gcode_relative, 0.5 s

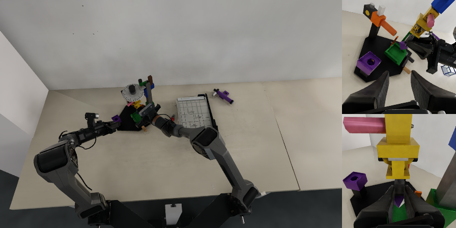R 471 134 77, 69 67 -27, 70 -72 2, 15. L 378 252 106, 59 -63 -51, -40 -78 49, 35. Camera -130 5 992, 53 -3 -85, -6 -100 0

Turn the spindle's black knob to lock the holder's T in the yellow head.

T1 G91 G1 X-0.9 Y1.8 Z0.1 A0.4 B0.0 C0.1 S0.0
T2 G91 G1 X0.0 Y0.0 Z0.0 A0.0 B0.0 C0.0 S35.5
